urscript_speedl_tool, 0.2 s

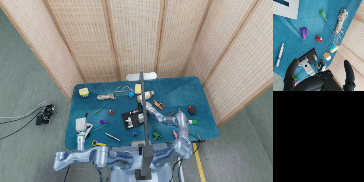R 13 1365 662, -82 50 -27, -31 -1 95, 36, tips -33 97 115, -52 123 135, -52 87 95, -55 85 65, -70 83 53. L -404 1199 490, 46 69 56, -13 -58 81, 96, tips 30 78 138, 42 160 139, 38 76 82, 48 74 63, 62 70 51. Camera 1406, -1 84 54, 100 1 0

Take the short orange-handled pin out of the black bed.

speedl(in_tool([0.001, -0.002, 0.027, 0.00, 0.00, 0.00]), a=5) # right
rq_move(163) # right
set_thumb([0.000, 0.000, 0.000]) # right
set_index([0.000, 0.000, 0.000]) # right
set_middle([0.000, 0.000, 0.000]) # right
set_ring([0.000, 0.000, 0.000]) # right
set_little([0.000, 0.000, 0.000]) # right
speedl(in_tool([0.000, 0.000, 0.000, 0.00, 0.00, 0.00]), a=5) # left
rq_move(0) # left
set_thumb([0.000, 0.000, 0.000]) # left
set_index([0.000, 0.000, 0.000]) # left
set_middle([0.000, 0.000, 0.000]) # left
set_ring([0.000, 0.000, 0.000]) # left
set_little([0.000, 0.000, 0.000]) # left
